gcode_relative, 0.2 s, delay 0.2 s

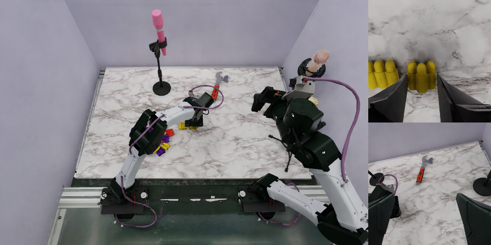R 242 -251 403, 99 -4 -15, -7 -98 -18, 87. L 356 -12 22, 42 1 -91, -1 -100 -1, 38. Camera -174 46 947, 51 -1 -86, -1 -100 0

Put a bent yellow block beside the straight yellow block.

T2 G91 G1 X1.0 Y-0.4 Z-0.3 A0.1 B-0.3 C0.0 S21.1
